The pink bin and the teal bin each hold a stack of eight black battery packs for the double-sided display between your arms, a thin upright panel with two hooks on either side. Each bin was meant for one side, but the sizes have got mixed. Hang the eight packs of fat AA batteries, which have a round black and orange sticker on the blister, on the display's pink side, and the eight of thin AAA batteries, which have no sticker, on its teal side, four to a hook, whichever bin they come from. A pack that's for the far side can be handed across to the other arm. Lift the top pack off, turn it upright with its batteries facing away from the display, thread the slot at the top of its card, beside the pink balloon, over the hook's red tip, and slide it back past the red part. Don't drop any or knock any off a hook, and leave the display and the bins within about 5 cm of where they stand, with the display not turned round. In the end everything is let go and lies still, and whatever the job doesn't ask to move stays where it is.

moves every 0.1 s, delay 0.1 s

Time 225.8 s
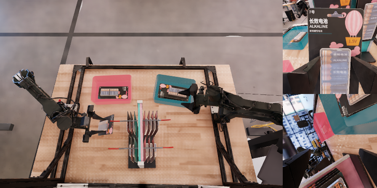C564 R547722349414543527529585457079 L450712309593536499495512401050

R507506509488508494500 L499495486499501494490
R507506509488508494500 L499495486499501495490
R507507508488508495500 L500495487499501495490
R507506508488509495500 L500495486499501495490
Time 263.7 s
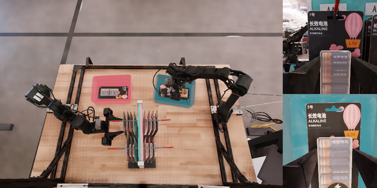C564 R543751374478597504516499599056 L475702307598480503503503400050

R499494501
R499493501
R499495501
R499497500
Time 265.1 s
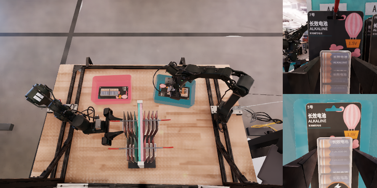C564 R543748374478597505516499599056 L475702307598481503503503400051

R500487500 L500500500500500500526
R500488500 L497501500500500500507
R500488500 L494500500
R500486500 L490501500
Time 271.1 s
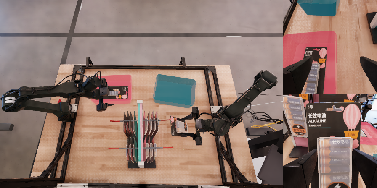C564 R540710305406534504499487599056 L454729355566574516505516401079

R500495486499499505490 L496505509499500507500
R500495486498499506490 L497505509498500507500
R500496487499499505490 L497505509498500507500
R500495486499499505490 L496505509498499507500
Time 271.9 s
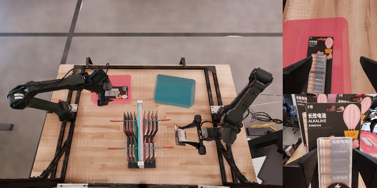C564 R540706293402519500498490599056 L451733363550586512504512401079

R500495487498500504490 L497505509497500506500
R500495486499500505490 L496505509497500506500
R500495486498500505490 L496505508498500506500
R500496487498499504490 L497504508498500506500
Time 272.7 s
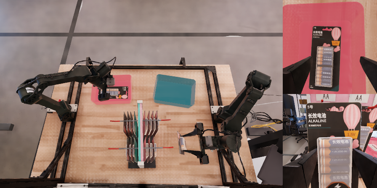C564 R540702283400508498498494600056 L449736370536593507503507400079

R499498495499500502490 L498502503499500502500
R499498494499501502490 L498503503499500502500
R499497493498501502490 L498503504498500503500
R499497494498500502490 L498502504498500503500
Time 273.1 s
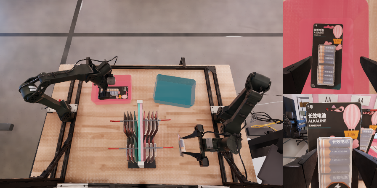C564 R539701281400505499499495600056 L448737372533594506502506400079

R499498495499500502490 L498501503
R499498495 L498501503499500502500
R499499495499500502490 L499501503499500503500
R499499496 L499501502
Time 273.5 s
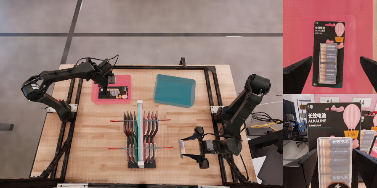C564 R539701279400503499499497600056 L447738373530595504502504400079

R498499497 L498501501
R497500497500501501490 L498502503499501502500
R496500497 L498503503498501503500
R497499497 L498502504499500503500
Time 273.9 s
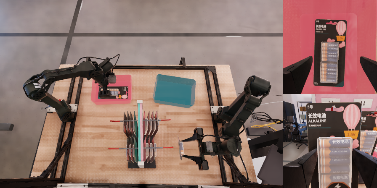C564 R538700278400501500499498600056 L447739375527596503501503400079

R498499498 L499501502
R497500498 L499501502499500502500
R496500499 L498501502
R495500499 L497502503499500502500
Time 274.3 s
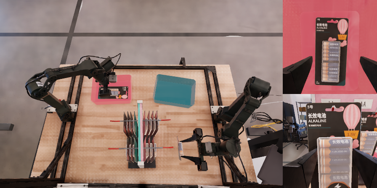C564 R537700278400500500500498600056 L447739375525597502501502400079

R496500500 L498501503
L499500501
hold
hold
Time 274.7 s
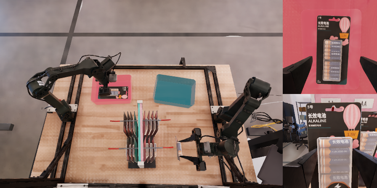C564 R535700278400500500500498600056 L446740377523597501501501400079

hold
R498499499499500501490 L501506500499500501500
R496498499 L502511500499501502500
R494498499 L503514499
R494499499 L503514499
R494499500 L503514499500501501500
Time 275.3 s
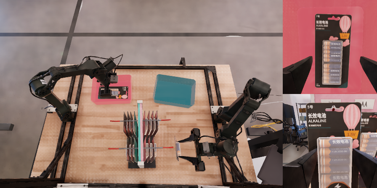C564 R534700277400500500500499600056 L447744376522598500500500400079

R494500500 L503514500
R494501500 L503514500499501502500
R494502500 L503514500
R495502499 L503513499500501501500
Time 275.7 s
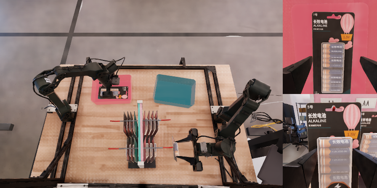C564 R531700277400500500500499600056 L448749376520598500499500400079

R495501499 L502514499
R495501499 L503513500
R494501500 L502512500
R494502500 L501510499
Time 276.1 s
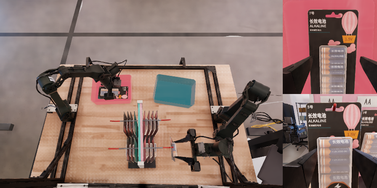C564 R529701277400500500500499600056 L449754376520598500498500400079

R493503500 L501508499
R490502500500500503490 L501505499
R487501500500500505490 L500503500
R486501500499500507490 L499502500499501500460
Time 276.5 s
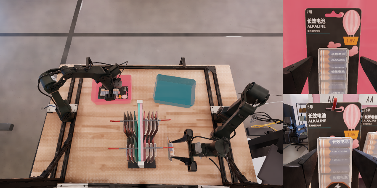C564 R526702277400498500500499600056 L450757376520598500498500400079

R486501499499500507490 L499501500499500500460
R486501499500500506490 L500500500500500501460
R486500500500500506490 L501500499500500500460
R491501500500500504490 L500500500500500500460
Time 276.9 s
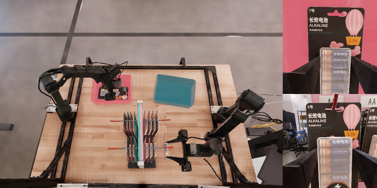C564 R521702277401490500500499600056 L450757376520598499498500400050

R492500500500500504490 L499500500500500500460
R491501500500500504490
R491500500500500504490
R492500499500500503490 L500499499
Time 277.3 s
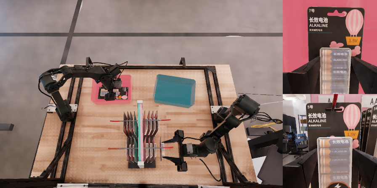C564 R516702277401483500500499600056 L450757376520598499497500400050

R492500499500500503490 L500498500
R492500500 L500498500
R496500500 L500496500
L501494500
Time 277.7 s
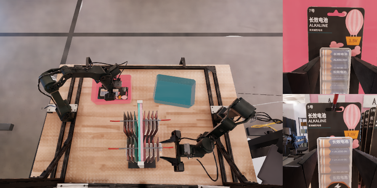C564 R513702277402480500501499600056 L450757376519598499497499400050

L501493501
L501495501
L500496500
L500496500
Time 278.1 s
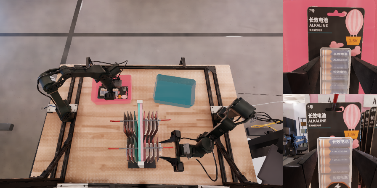C564 R513703277402480500501499600056 L450755376519598499497499400050

L500495500
L501495500
L501494500
L500496501
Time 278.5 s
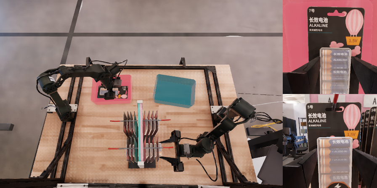C564 R513703277402480500501499600056 L450753376520598499497499400050

L500497501
L500496500
L501494500
L501494500
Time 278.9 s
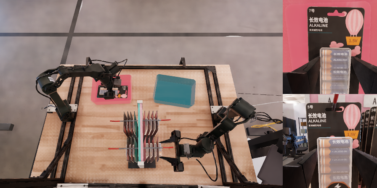C564 R513703277402480500501499600056 L450752376519598499497499400050

L501494500
L500497500
L501498501
hold
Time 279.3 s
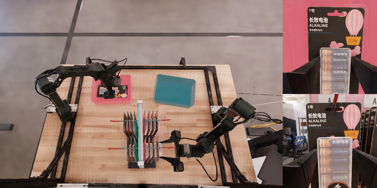C564 R513703277402480500501499600056 L450750376520598499497500400050

hold
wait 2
R500500500500500501525 L500494500
R500500501500500501525 L500488500
R500500500500500500522 L500486500
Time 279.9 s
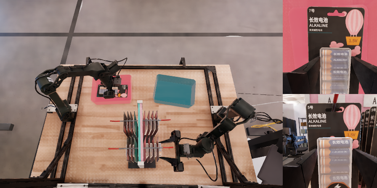C564 R513702277402479500500500600066 L450748376519598499497499400050

R502501500500500499505 L500487500
R505501501 L500486500
R510500501 L500485500
R513501501 L501485501
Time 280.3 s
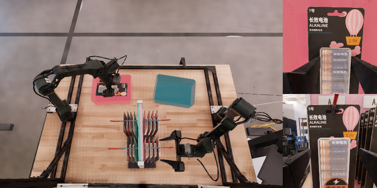C564 R514702277402480500500500600079 L450743376520598499497499400050

R512501501501500499500 L500487500
R512500501 L500489495503500499490
R513500500 L500489491505500499490
R513501501500500499500 L500491489506500498490
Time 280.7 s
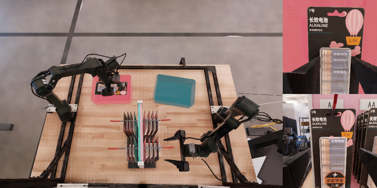C564 R519702277402481500500499600079 L450738375520598501497502400050

R513501501 L500492489506501498490
R514501501500501499500 L499493488506501498490
R514501501 L500493488505501498490
R514500501500500499500 L500494487505501498490
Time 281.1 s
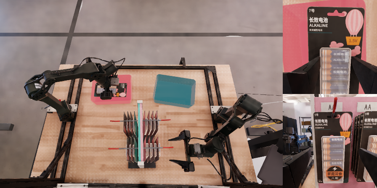C564 R524702277402481500500499600079 L450735371523597508496509400050

R513500501 L500494487505501497490
R514501500500500499500 L500494487505501497490
R513501501 L500494487505501497490
R514500502500500499500 L500494487505501497490
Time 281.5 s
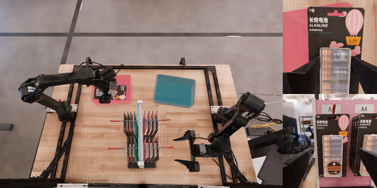C564 R530702277402483500500499600079 L450732365527595515495516401050

R513500502 L500495487505501497490
R508501501 L499495487505501497490
R503501500 L499495487505501496490
L500496487504502496490
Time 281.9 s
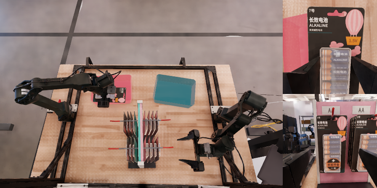C564 R534702277401483500500500600079 L450730360531593521494523403050

L500496487504502496490
L500495487504501496490
L500495487504501495490
L500495486504502495490
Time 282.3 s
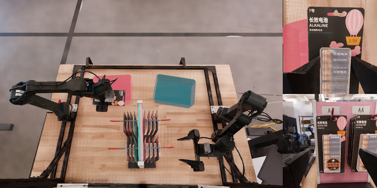C564 R534702277401483500500500600079 L450728355536590524494528404050

L499496486504502495490
L499495487503501495490
L500495487503501495490
L500495486503502495490
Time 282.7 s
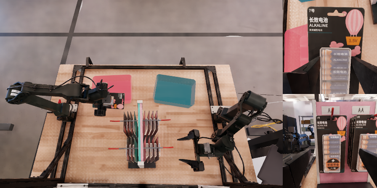C564 R534702277401483500500500600079 L450726349544585528493534406050

L500496487503502495490
L500496486503502494490
L500495486503502493490
L500495486503502493490
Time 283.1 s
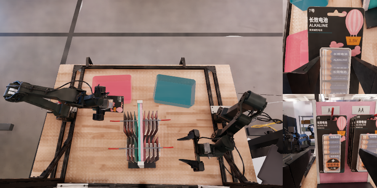C564 R534702277401483500500500600079 L450724343551581530494538408050

L500495487503503494490
L500495486502503493490
L500495486502502493490
L500495487502502493490
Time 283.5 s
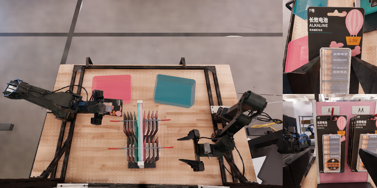C564 R534702277401483500500500600079 L449722338559574530494542410050

L500495487502502493490
L500495487501503493490
L500495486501503493490
L500496486501503493490
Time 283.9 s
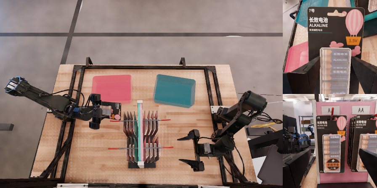C564 R534702277401483500500500600079 L449720332567568530495544411050

L500496486501502493490
L500495486500502492490
L500495486500503492490
L500495486501503493490
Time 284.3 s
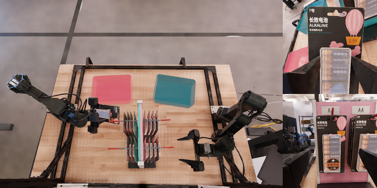C564 R534702277401483500500500600079 L449719327574561528496545411050

L501495487500502493490
L500495486500502492490
L500496487500502492490
L500495486499502493490
